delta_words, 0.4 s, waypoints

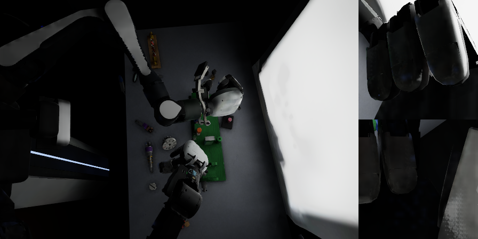R -37 698 73, -78 54 31, -60 -52 -61, 44, tips 33 107 70, 35 37 77, 22 72 5, 35 72 -11, 50 70 -24. L 129 613 311, 6 86 50, 99 0 -11, 34, tips 36 -101 73, 37 -41 74, 19 -71 12, 34 -70 -2, 41 -78 -26. Camera 866, 0 96 29, 100 0 0

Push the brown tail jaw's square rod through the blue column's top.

R left 54 down 51 away 32 tipaway 2 ccw 5 tipright 20 close 3t500500500i500500500 L open 5i500499500
